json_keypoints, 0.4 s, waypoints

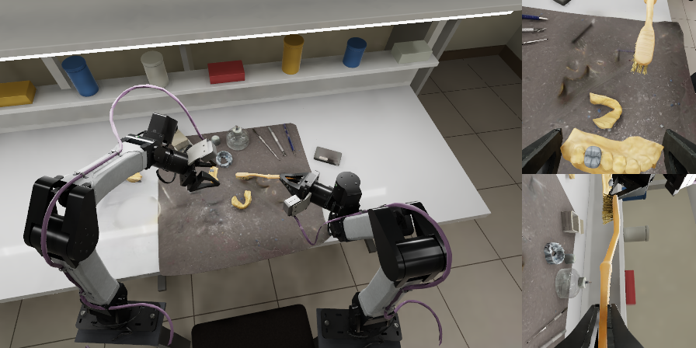R 348 -105 177, 49 86 -9, 13 4 99, 6. L 356 95 175, 11 -78 -61, -96 -24 13, 68. Camera -120 -38 924, 54 0 -84, 3 -100 2
{"right": {"points": [289.2, -209.0, 188.1, 346.8, -105.6, 164.2, 350.0, -104.7, 189.5]}, "left": {"points": [343.0, 188.7, 248.8, 314.2, 84.2, 181.1, 398.5, 105.2, 169.6]}}

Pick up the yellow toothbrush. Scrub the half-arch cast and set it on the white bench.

{"right": {"points": [258.2, -277.0, 215.7, 334.4, -185.5, 198.0, 336.5, -185.6, 217.9]}, "left": {"points": [320.9, 292.1, 200.1, 312.2, 195.0, 126.2, 358.3, 204.8, 123.0]}}
